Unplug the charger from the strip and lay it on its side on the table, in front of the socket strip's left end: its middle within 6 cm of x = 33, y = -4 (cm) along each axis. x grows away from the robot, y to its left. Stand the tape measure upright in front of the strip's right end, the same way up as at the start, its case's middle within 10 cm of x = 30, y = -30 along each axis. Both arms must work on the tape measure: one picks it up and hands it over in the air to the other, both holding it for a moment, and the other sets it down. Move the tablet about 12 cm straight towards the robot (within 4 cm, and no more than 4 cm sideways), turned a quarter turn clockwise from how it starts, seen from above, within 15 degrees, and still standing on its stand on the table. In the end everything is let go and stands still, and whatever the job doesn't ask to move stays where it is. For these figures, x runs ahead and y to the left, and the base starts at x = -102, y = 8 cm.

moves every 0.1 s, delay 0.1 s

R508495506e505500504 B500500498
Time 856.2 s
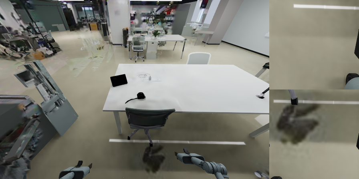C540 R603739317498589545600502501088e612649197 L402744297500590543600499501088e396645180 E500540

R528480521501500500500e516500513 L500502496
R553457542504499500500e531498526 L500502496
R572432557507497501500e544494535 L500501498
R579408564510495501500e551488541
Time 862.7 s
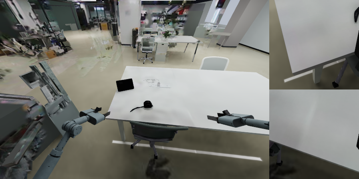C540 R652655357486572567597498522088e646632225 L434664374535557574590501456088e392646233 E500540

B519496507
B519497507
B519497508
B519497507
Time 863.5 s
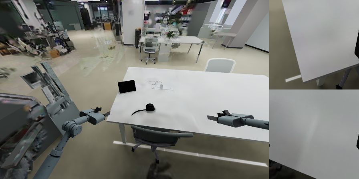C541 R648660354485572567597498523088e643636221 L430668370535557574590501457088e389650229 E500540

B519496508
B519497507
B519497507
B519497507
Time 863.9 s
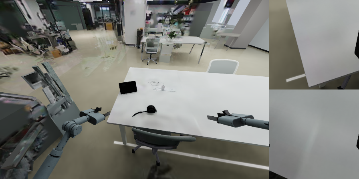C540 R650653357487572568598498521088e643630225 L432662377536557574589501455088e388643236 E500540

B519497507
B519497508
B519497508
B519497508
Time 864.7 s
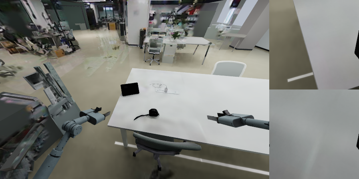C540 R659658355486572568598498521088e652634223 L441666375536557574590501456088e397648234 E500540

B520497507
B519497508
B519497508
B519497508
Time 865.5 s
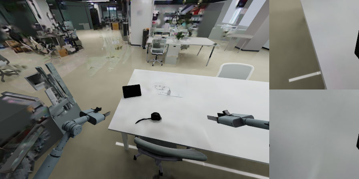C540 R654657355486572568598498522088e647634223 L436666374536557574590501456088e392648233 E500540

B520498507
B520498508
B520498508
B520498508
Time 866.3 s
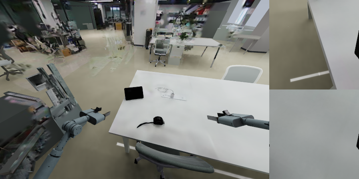C539 R649653356486572568598498522088e642629224 L431661375536557574590501456088e388643235 E500540

B520497508
B520497508
B520497508
B519498508
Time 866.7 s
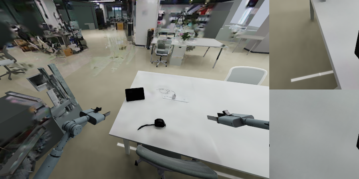C539 R654656355486572568598498522088e647633223 L436665374536557574590501456088e393646234 E500540

B519498507
B519498507
B519498507
B520498507
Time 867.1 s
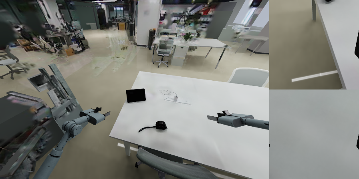C540 R656659359486572567597498522088e650635226 L438667377536557574590501456088e395649236 E500540

B520498507
B520498507
B519498508
B519498508
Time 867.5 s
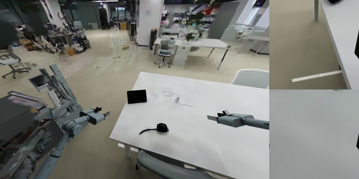C541 R648658355486572568598498522088e641634223 L430666374536557574590501456088e387648234 E500540

B519497508
B519497508
B520497507
B520498507
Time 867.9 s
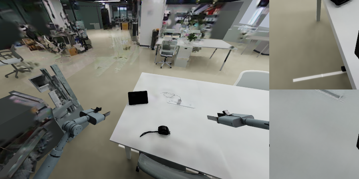C540 R648652358486572567597498523088e643629226 L430661375535557574590501457088e388642234 E500540

B520498507
B520498507
B519498507
B519498508
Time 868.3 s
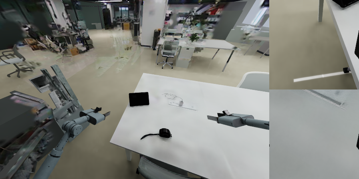C540 R653656355485572567597498523088e648633222 L435665371535557574590501457088e394646230 E500540

B519498508
B519498507
B519497507
B520497507
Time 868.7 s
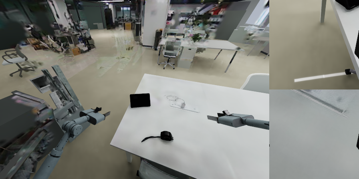C539 R659654360486572567597498522088e653631228 L441663377535557574590501456088e399644236 E500540

B520497507
B520498508
B520498508
B519498508
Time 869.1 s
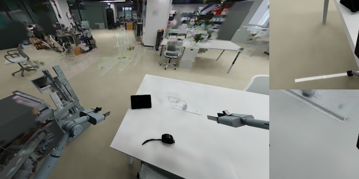C540 R655658354486572568598498522088e649634221 L437666372536557574590501456088e394648231 E500540

B519498507
B519498507
B519498507
B520497507
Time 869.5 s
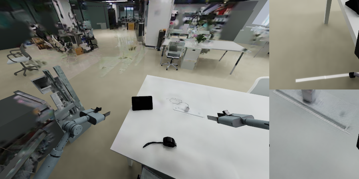C540 R655660356486572568598498522088e648636223 L437668374536557574590501456088e394650233 E500540

B520497508
B520497507
B520498508
B519498508
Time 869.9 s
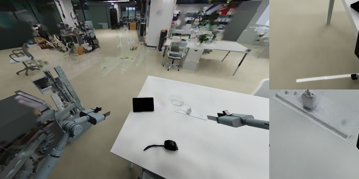C540 R651658356486572568598498522088e644634224 L433666375536557574590501456088e390648234 E500540

B519498507
B519498507
B519498507
B519497507
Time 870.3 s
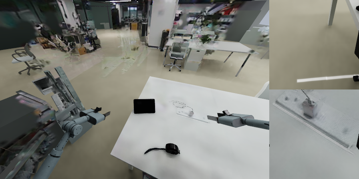C540 R655657355486572567597498522088e649633223 L437665373536557574590501456088e394647232 E500540

B520497508
B520497508
B520498507
B520498507
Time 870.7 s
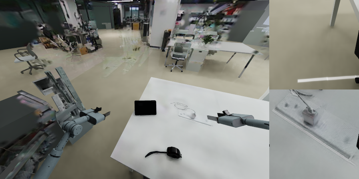C540 R653655355486572568598498522088e647631223 L435663373536557574590501456088e393645233 E500540

B519498507
B519498507
B519497508
B514498506
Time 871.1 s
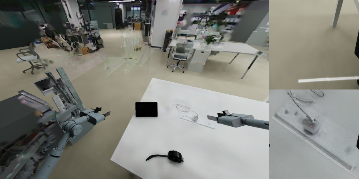C540 R652657355487572568598498521088e644634222 L434666375536557574589501455088e390647234 E500540

B510499503
B505500502
hold
hold
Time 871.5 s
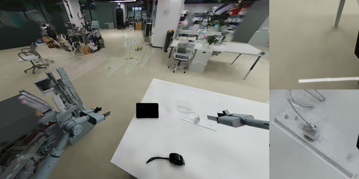C540 R654656351487572568598498521088e647632219 L436664371536557574589501455088e392646231 E498542

hold
E330599
E330599
E373555
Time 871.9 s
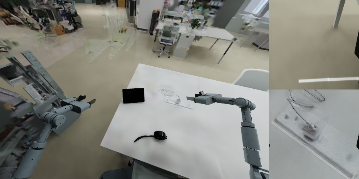C549 R635656369478572565594498534088e646633237 L417665360526557578595501468088e392647215 E485552

E443512
E488501
hold
hold
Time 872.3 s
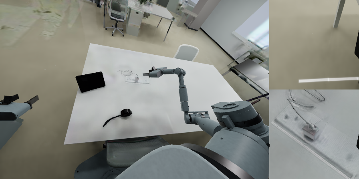C553 R576653415453572551572498569088e638629298 L379661319493557582600501508088e415643177 E466560

L509502504500503500500e500500501
L534507515500509499500e500499508
L567514527499517497500e501498518
L598516535499525496500e503496529
L622514535499530496500e504494536
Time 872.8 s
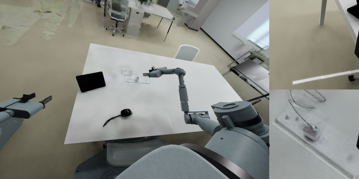C553 R575653415453572551572498569088e638629298 L406667328514558580599498484088e415641183 E466560

L639511527500534497500e505491541
L647508515501537498500e506488544
L647506501502538498500e507485546
L638504488503537498500e508483546
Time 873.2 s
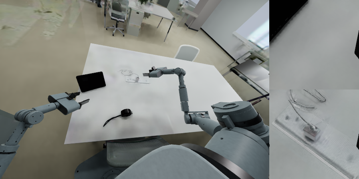C553 R576653415453572551572498569088e638629298 L468672336556556561576495435088e418637200 E466560

L622504476503535499500e508481544
L602504470503531500500e509480540
L581505469503526501500e509481535
L560506471502521501500e508483528
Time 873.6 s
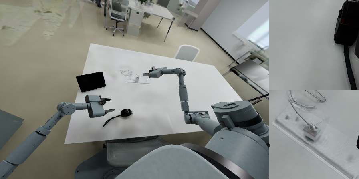C553 R576653415453572551572498569088e638629298 L509674326577554534542498409088e420631215 E466560

L540504478502515501500e506487521
L522502488501508501500e503492512
L508501495500503501500e502496505
hold
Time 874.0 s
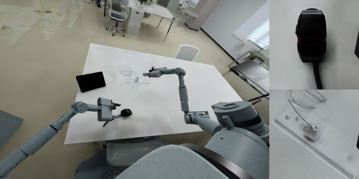C553 R576653415453572551572498569088e638629298 L524676318581554520524500403088e423626223 E466560

hold
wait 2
L503505501
L507510502
L509511502500500500492
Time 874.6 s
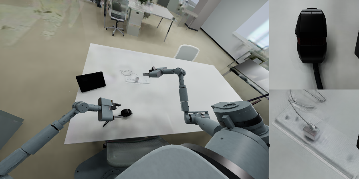C553 R576653415453572551572498569088e638629298 L525677318581555520524501403088e424626223 E466560

L508510502500500499492e517503499
L508511502500500499495e517503498
L509511502
L509511502500500500492
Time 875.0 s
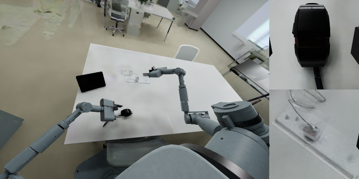C553 R576653415453572551572498569088e638629298 L529682319581554520524501403080e430626224 E466560

L509511502500499500493
L509511502
L508510502
L507509502
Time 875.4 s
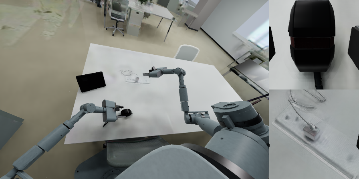C553 R576653415453572551572498569088e638629298 L532687320581554521525501403074e434625225 E466560

L507509502
L504505501500500500492
L502501500500500500492
L500500500500500500484
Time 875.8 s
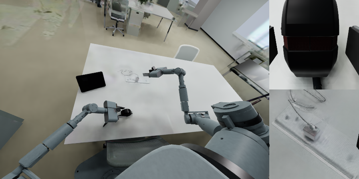C553 R576653415453572551572498569088e638629298 L534690320581554521525501403067e437624226 E466560

L500500500500500500484
L500500500500500500484
L500500500500500500484
L500499500500500500484
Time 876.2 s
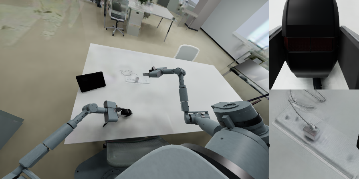C553 R576653415453572551572498569088e638629298 L534690320581554521525501403045e437624226 E466560

L500500500500500500484
L500500500500500500492
L500500500500500500492
L500495500500500500492
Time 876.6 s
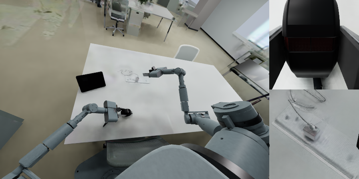C553 R576653415453572551572498569088e638629298 L534690320581554521525501403045e436625226 E466560

L500490500
L500488500
L500486500
L500486500
